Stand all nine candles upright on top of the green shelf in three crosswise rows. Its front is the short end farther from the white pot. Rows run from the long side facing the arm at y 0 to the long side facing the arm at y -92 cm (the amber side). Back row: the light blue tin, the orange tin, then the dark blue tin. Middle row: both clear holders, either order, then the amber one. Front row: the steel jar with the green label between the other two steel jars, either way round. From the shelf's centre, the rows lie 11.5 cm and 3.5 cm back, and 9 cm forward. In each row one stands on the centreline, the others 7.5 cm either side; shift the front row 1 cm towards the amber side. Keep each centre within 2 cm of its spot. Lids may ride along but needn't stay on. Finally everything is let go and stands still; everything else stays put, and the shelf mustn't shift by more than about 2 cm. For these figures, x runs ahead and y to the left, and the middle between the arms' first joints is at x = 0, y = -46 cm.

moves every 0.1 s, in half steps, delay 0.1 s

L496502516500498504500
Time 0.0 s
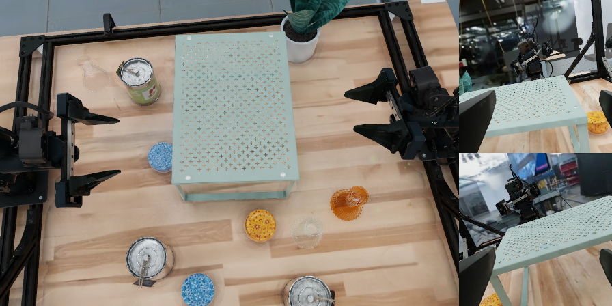C569 R548645325400498502502532595081 L450638308599490504506519402080

L495506532499498508500
L490514555493492529500
L485518571487486549500
L480530578481482564500
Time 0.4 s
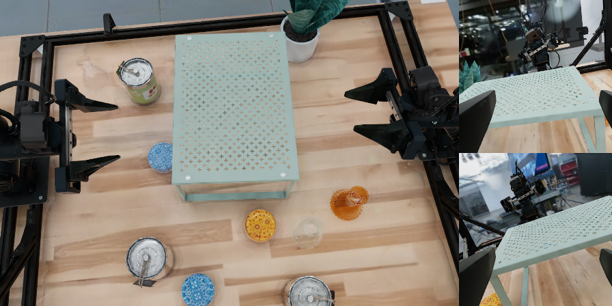C569 R548645325400498502502532595081 L448641318599510511509516402080

L478534578477480566500
L472542584475480568500
L467550591475478568500
L456560600476482558500
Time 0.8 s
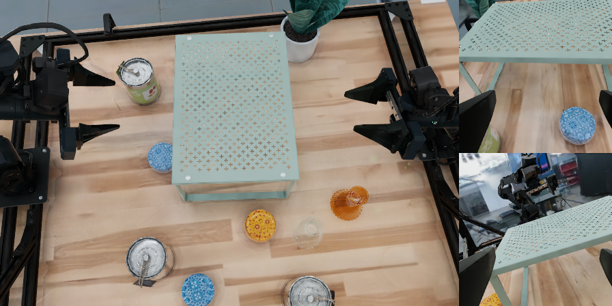C569 R548645325400498502502532595081 L443649335581556518518506402080

L449564607479484550500
L447560605484490535500
L452550596492494521500
L465534569497496510500
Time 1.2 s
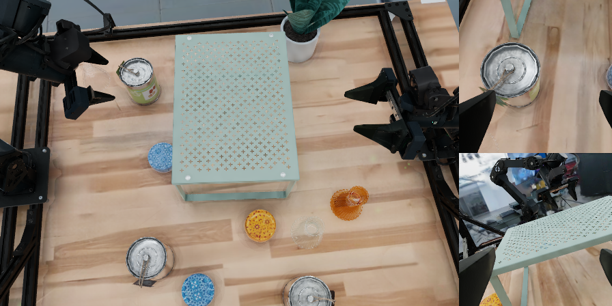C569 R548645325400498502502532595081 L433662356560578517526500403080

L478522542
L490510517
L497502506
hold
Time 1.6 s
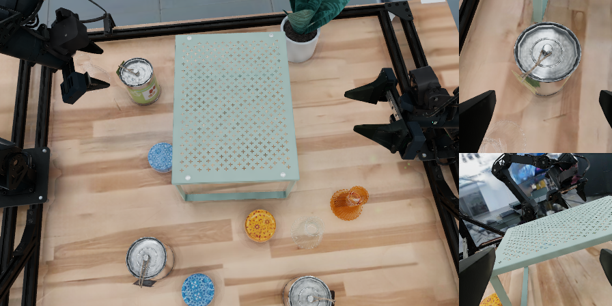C569 R548645325400498502502532595081 L430665362559579517526501404080

hold
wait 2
L508508501
L516514504
L534534505
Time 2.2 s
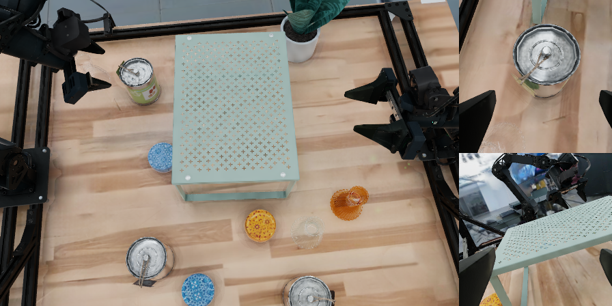C569 R548645325400498502502532595081 L432666362559579516526501403080

L547550509498502500500
L549552511
L543546512
L537540510
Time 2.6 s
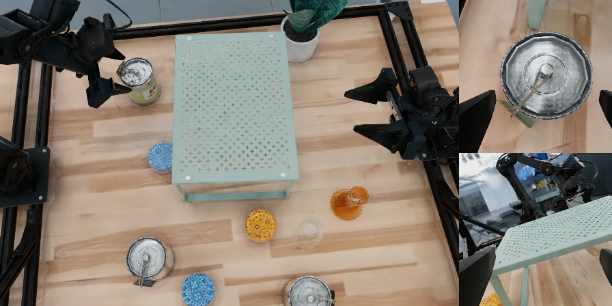C569 R548645325400498502502532595081 L441675364560579515525500403080

L531538509
L521526506
L512516503
L504508500
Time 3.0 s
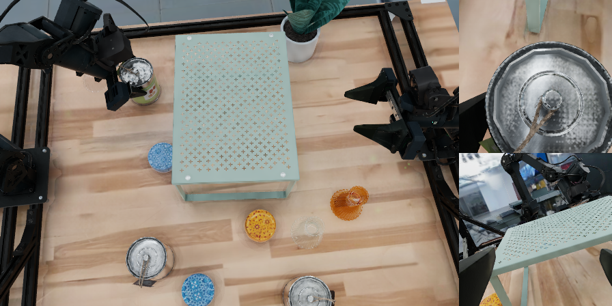C569 R548645325400498502502532595081 L446680365559579515525500403080

L502504500
hold
hold
hold
L498500500500498500460
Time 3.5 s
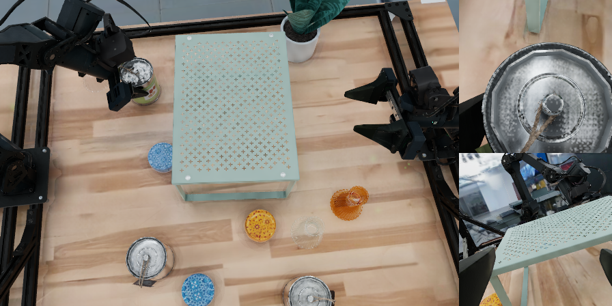C569 R548645325400498502502532595081 L446681365559579515525500403080

L500500498500500500460
L500500498500500500460
L500500500500500500460
L500500500500500500460
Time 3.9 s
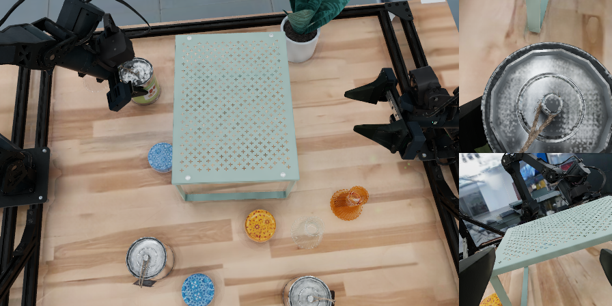C569 R548645325400498502502532595081 L446681365559579516526500403074

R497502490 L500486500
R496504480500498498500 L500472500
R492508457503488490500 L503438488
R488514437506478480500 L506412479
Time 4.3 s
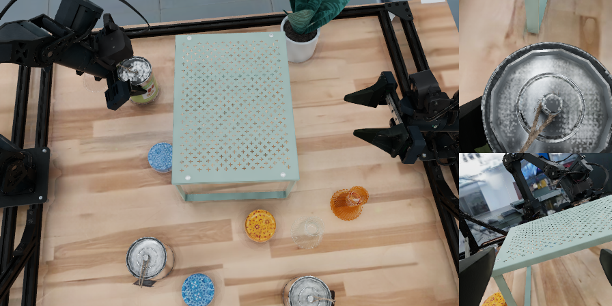C569 R547646321400501499500531595081 L445676364559580515526500403074

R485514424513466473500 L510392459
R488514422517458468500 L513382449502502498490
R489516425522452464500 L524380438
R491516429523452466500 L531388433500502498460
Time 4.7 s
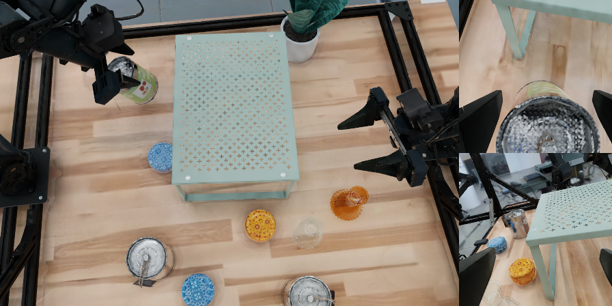C569 R545648306406523474479523595081 L449653355560579515524500403051

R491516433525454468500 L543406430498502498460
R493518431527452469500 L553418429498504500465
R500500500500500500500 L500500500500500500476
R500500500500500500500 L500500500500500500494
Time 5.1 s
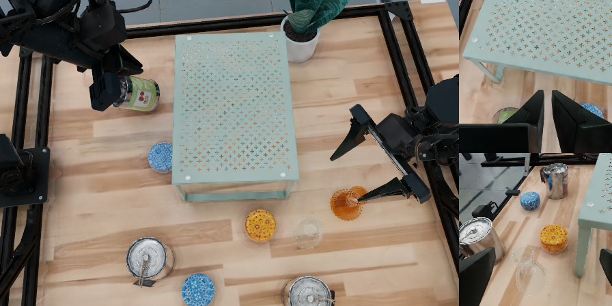C569 R544651296421543457459515590081 L456639344561578514523500403003

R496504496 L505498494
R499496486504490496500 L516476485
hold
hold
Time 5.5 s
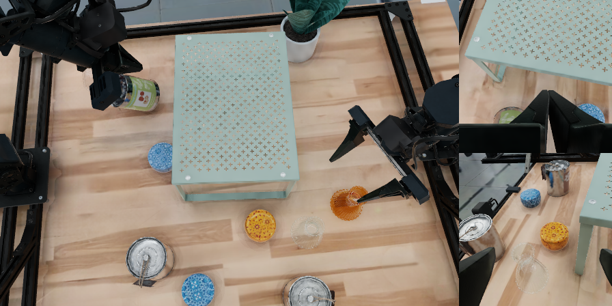C569 R544652296421544457459515590081 L456639344560578514523500403000

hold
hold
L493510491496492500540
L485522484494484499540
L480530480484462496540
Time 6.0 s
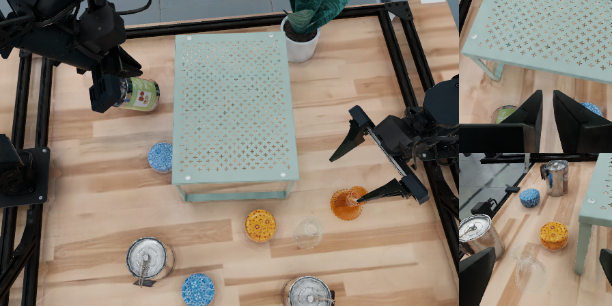C569 R544652296421544457459515590081 L455641342560579515527497404027

L478532482477444494540
L480528484473434487539
L481526488475434485526
L483522490478434484510
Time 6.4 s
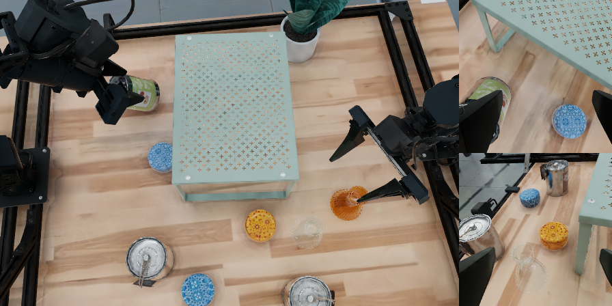C569 R544652296421544457459515590081 L451647339556578527563480425078

L483520492478434482500
L482520494480434478500
L482522494482436476500
L482520496486436477500
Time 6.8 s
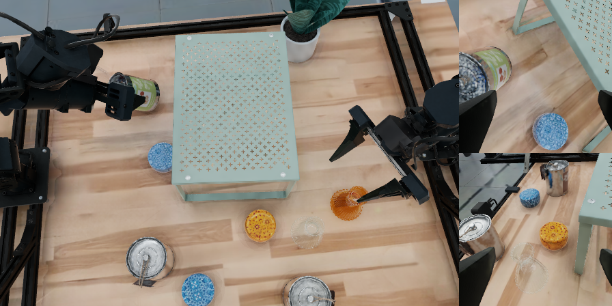C569 R544652296421544457459515590081 L447651337551575541585462463079

L480522496488436475500
L480520498493436473500
L480522500495438473500
L480522498498442476500
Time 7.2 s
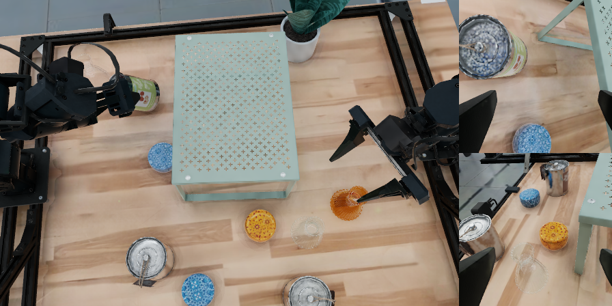C569 R544652296421544457459515590081 L444655337544570556585448499079

L478524498500444478500
L474528499502446478500
L472530501504448478500
L472530499503464486500
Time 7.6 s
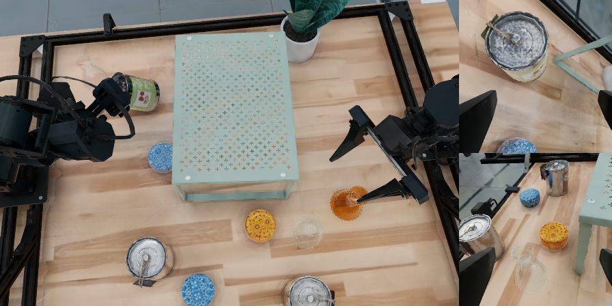C569 R544652296421544457459515590081 L439661336527563573568434531079

L474528497503478490500
L486516499502492496500
L496504500
hold
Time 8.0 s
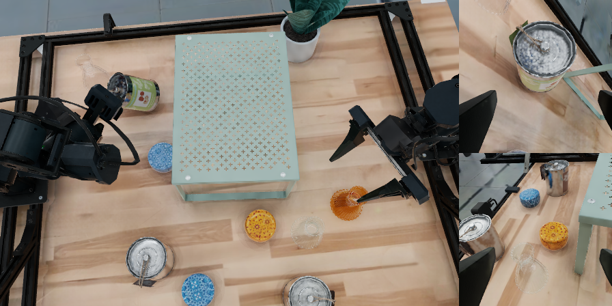C569 R544652296421544457459515590081 L436664336523561576562431536079

hold
hold
L503506514494494499500
L505510529490490501500
L509522547488488501500
